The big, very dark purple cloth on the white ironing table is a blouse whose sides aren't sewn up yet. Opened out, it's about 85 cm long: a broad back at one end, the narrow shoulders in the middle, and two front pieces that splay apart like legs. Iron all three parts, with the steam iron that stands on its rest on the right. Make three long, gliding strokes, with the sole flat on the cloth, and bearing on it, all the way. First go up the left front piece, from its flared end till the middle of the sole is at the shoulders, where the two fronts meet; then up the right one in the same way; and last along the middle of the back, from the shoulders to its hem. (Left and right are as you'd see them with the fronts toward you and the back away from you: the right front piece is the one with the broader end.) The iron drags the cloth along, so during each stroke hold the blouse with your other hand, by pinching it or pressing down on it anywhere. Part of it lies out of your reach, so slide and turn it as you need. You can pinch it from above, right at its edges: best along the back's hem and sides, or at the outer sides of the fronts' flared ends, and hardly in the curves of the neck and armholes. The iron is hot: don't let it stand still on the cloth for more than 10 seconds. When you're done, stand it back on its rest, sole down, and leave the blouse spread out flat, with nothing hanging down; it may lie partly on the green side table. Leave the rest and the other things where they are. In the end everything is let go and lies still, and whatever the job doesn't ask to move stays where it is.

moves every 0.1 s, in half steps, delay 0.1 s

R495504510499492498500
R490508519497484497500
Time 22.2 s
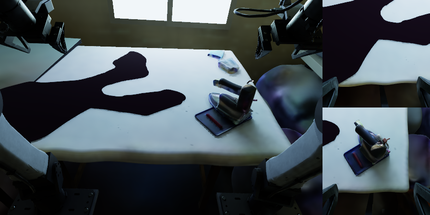C541 R577557372501585552600499501098 L420557369503587549600496501098

R478520542495466491492
R467526563494450487492
R445536587496428483487
R433540600497412481491
R420548603500402482487
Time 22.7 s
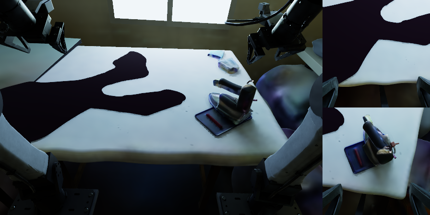C541 R570566384492590542595494531083 L420557369503587549600496501098

R412554603503396482491
R402562595504394483486
R397566589505392485491
R391574578508392488487
R387580571508392491491
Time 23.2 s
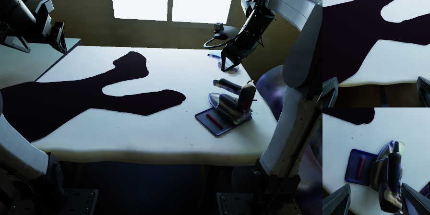C541 R551583402479593528557488582062 L420557369503587549600496501098

R382588559509392492492
R378592552509392495500
R374600537509392498500
R373604527508392501500
R386596514508402503500
